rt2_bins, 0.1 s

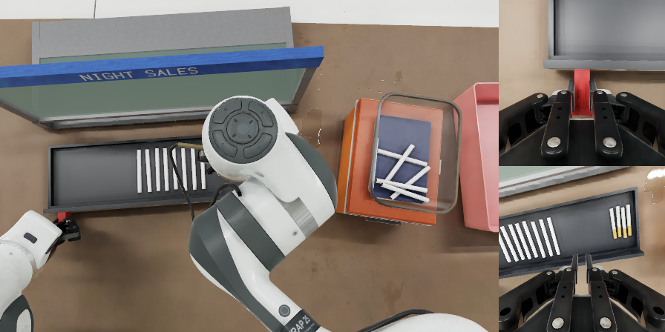R 560 29 171, 7 3 -100, -12 -99 -4, 14. L 449 401 44, 34 3 -94, 9 -100 0, 18. Camera 446 18 877, 15 -2 -99, 0 -100 2

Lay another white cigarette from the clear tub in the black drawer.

0 128 114 139 128 127 122 214 128 128 128 128 128 128 255
